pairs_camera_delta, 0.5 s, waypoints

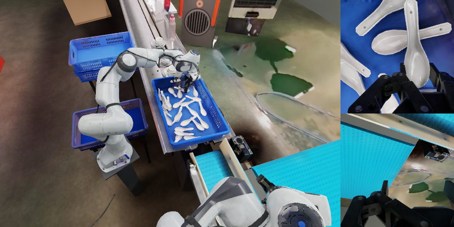R 368 277 599, 42 25 87, -59 -65 47, 88. L 129 -189 1394, -9 62 78, 27 -74 62, 41. Camera 1051, 0 -59 -81

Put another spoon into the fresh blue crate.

L: position x=+21 y=-8 z=+12 rotation rx=+3.2 ry=+1.0 rz=-1.6 grip=-34
